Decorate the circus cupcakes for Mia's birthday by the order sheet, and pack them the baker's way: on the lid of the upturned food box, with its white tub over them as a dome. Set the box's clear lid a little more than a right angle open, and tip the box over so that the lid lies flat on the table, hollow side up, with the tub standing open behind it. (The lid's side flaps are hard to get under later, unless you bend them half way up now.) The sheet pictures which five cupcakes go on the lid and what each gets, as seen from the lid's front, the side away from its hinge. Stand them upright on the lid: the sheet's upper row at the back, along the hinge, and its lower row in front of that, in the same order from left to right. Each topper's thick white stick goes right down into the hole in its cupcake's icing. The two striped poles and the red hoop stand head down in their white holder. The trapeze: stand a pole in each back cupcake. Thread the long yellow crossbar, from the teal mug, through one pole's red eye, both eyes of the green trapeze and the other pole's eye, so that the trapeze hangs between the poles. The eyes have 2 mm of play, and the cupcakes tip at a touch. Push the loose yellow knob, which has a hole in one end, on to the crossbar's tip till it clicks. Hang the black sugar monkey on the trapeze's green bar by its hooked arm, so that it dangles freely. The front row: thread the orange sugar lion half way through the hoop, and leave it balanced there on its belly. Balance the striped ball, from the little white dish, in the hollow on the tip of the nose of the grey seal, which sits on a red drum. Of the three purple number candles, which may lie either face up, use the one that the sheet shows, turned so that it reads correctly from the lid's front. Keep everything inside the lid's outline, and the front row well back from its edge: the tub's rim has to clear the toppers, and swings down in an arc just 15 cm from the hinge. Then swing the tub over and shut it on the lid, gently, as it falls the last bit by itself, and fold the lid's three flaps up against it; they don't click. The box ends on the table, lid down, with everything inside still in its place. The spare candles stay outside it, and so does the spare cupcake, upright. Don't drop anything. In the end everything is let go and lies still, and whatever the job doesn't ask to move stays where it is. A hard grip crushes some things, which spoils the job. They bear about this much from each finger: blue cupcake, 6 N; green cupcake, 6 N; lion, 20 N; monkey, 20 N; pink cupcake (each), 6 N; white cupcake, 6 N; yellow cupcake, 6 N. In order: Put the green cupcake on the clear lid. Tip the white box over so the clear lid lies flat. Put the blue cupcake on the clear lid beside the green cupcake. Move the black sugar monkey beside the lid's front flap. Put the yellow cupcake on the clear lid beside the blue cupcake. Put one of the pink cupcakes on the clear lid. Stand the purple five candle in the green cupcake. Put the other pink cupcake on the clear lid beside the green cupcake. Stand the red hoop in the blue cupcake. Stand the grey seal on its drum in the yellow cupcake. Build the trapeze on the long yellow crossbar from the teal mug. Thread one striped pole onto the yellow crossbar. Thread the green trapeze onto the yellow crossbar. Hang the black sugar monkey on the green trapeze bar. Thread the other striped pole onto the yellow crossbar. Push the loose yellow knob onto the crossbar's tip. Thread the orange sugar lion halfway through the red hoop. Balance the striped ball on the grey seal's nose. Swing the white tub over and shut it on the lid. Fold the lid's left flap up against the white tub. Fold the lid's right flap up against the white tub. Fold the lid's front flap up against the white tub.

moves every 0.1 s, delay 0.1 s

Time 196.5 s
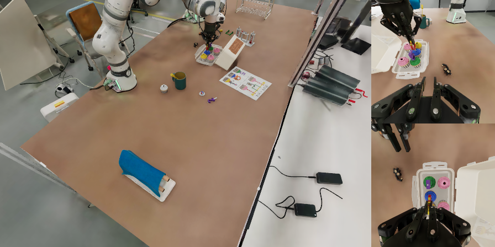C554 R535696563497600502587504451008e450577497 L538701608463574443416500554026e529554698

R499501499499500501509 L532492515505514483500
L543490518505514480500
L537491515504510484500
R499493499 L538494517503510486500
R500484500 L540496520504511486500
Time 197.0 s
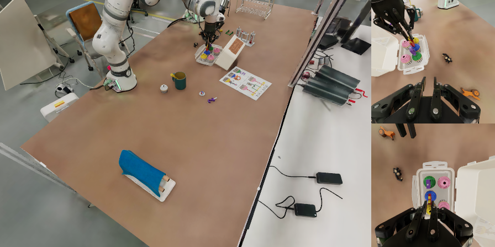C554 R535696563496600502587504451017e450577497 L548699613467582453427510568026e528553701

R501478500 L541498522504511486500
R502473500 L544499523504510486500
R501472499 L545499523504511486500
R500472500 L547499523505512486500
R498479500 L535498516503508490500
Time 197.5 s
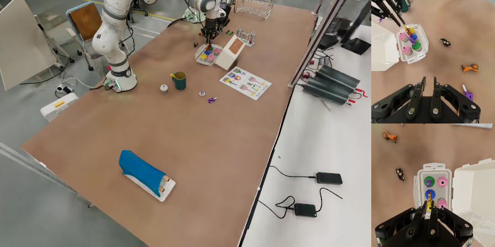C554 R536689562497600500587503451017e449576497 L562699621473589463441516579026e529553703

R497487501 L536498514503508490500
R496493502 L538499514503509490500
R496497502502500502500 L545500516504512489500
R496498502502500502500 L538500512503509491500
R497498502 L540502512503509491500
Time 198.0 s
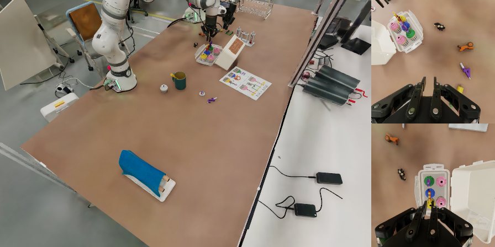C554 R536686562497600500587502450017e447574496 L575699628480593471454517587026e530553705

R499498501 L540504512504511491500
R500498500 L545506514505513490500
R500498499 L537506509503510493500
L538508509504511493500
L540509510505513492500
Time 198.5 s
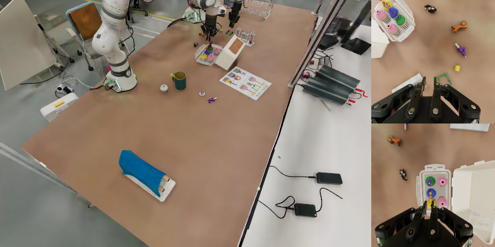C554 R535685563496600501587504450017e447574496 L588699635486597479466515593026e534553705

L543509511505515491500
L543510510505515492500
L540510508505514492500
L535510505504514493500
L530509503503512494500
